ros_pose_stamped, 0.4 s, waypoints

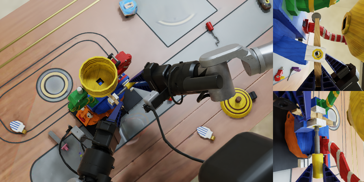R 468 -68 129, 56 55 -62, 72 5 70, 17. L 438 4 131, 56 -82 -8, 17 2 99, 10. Camera 142 183 1201, 26 -21 -94, -63 -78 0
right_pose: {position: {x: 0.4683, y: -0.0682, z: 0.1291}, orientation: {x: 0.538, y: 0.720, z: 0.433, w: 0.068}}
right_gripper: {position: 0.0165}
left_pose: {position: {x: 0.4381, y: 0.0044, z: 0.1306}, orientation: {x: 0.683, y: 0.271, z: 0.151, w: 0.661}}
left_gripper: {position: 0.0099}

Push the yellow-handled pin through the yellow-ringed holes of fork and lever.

right_pose: {position: {x: 0.4672, y: -0.0645, z: 0.1310}, orientation: {x: 0.534, y: 0.721, z: 0.437, w: 0.065}}
right_gripper: {position: 0.0000}
left_pose: {position: {x: 0.4381, y: 0.0045, z: 0.1306}, orientation: {x: 0.683, y: 0.271, z: 0.151, w: 0.661}}
left_gripper: {position: 0.0000}
